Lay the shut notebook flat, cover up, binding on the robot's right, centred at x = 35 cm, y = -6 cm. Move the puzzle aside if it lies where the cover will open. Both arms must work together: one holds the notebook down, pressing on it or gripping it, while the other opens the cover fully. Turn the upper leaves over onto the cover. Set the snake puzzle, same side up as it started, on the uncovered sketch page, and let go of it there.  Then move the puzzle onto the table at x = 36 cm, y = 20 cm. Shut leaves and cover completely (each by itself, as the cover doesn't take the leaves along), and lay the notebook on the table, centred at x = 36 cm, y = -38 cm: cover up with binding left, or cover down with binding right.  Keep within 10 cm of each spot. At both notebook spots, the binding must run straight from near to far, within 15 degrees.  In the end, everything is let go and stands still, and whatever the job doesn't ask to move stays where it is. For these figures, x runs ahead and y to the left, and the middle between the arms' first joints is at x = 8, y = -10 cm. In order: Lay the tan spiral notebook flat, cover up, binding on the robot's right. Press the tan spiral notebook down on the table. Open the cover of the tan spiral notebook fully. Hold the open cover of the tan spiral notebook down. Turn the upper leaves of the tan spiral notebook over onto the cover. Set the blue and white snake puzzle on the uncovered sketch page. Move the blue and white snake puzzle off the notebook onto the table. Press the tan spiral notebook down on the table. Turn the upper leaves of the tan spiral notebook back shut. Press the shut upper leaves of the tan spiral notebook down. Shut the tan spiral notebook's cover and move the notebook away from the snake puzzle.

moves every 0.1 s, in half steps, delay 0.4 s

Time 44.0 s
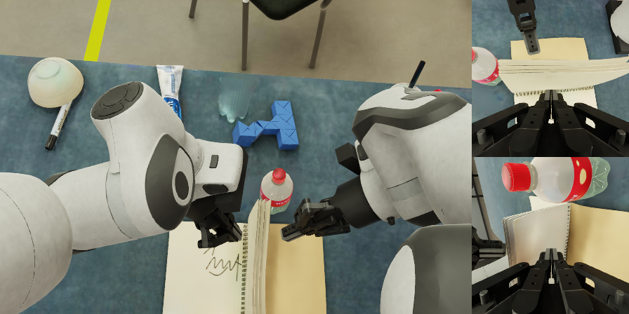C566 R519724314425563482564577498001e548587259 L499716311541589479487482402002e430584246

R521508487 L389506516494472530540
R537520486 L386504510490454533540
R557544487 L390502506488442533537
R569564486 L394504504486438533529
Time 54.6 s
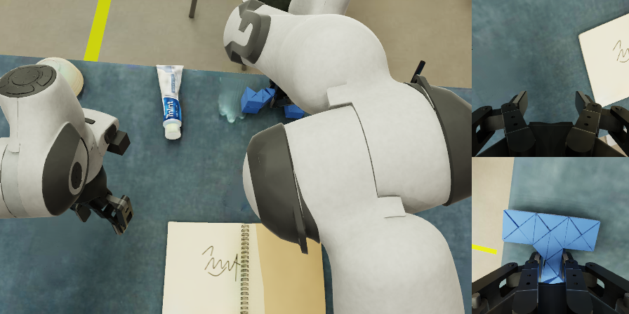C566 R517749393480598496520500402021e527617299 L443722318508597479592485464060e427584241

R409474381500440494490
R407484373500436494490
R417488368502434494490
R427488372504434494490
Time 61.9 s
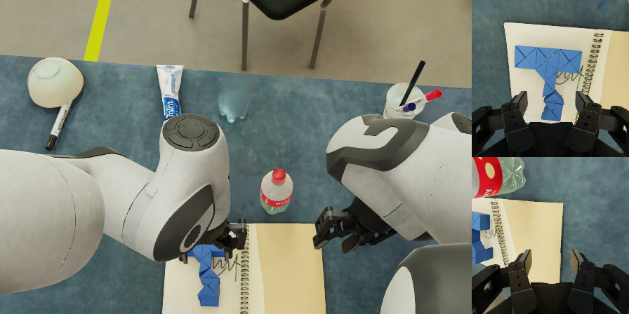C566 R539736312459589479591542499050e547586256 L485733306501598479600500507060e433587258

L495536488500506500500
L495548488
L495556488
L493560490
L492556494
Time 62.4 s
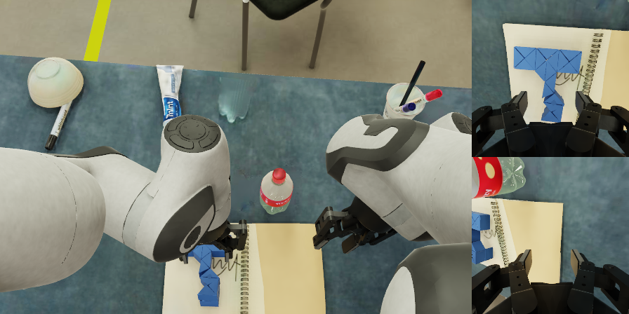C566 R539736312459589479591542499050e547586256 L485735306500598479600500505060e433587260

L494552494
L496536494498500500460
L498522494500500500460
L500510498500500500460
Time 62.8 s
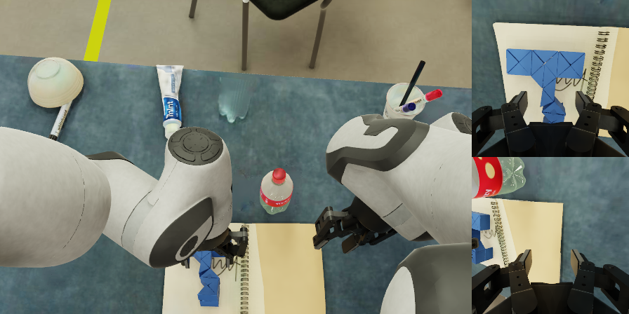C566 R539736312459589479591542499050e547586256 L485742306500598480600500504060e433590267

L500502500502500500460
L498500500502500502463
L498500500502500502472
L496500500502500502481
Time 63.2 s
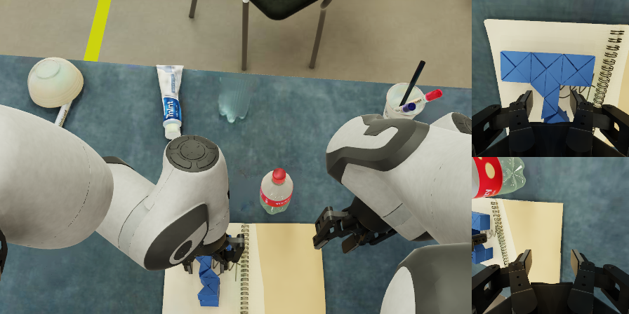C566 R539736312459589479591542499050e547586256 L485747305501598478600500504038e433592273

L496500500500500502481
L496500500500500502481
hold
hold
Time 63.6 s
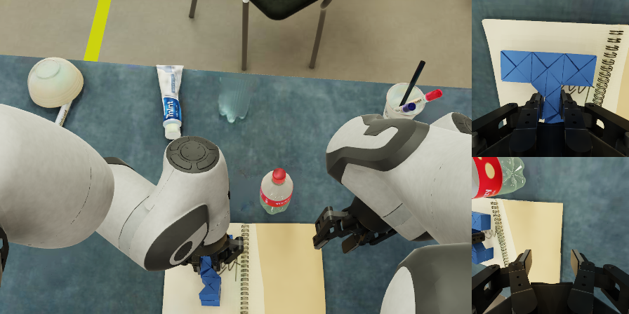C566 R539736312459589479591542499050e547586256 L485747305501598479600500504019e433592273

hold
hold
hold
hold
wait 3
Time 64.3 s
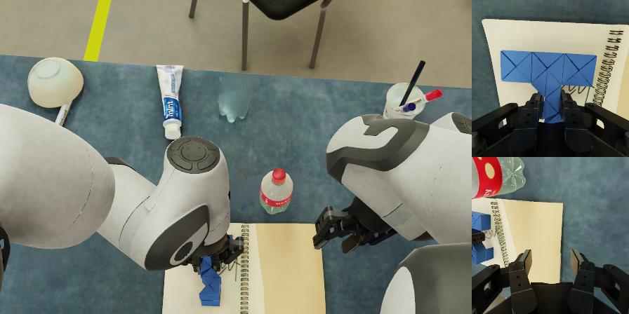C566 R539736312459589479591542499050e547586256 L485747305501598479600500504019e433592273

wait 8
L496480500
L496460500
L470442504
L444428505
L398440512
L360458512
L336476507
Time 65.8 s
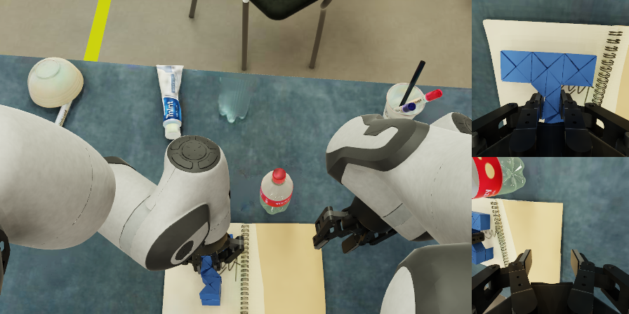C566 R539736312459589479591542499050e547586256 L485745305501598478600500505019e433591271

L328488504
L330490503
L336490503
L340490505
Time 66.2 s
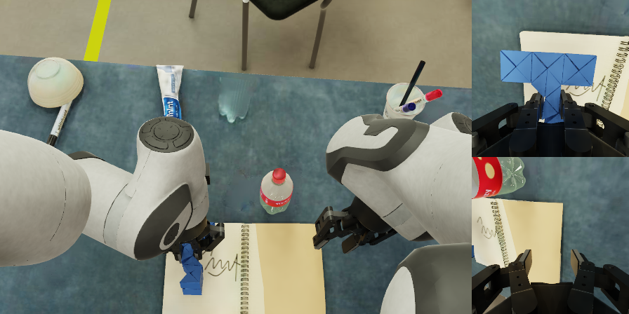C566 R539736312459589479591542499050e547586256 L471739309501598479600500505019e430587262

L342490505
L340492507502506500490
L342494507502506500490
L346494507502506500490
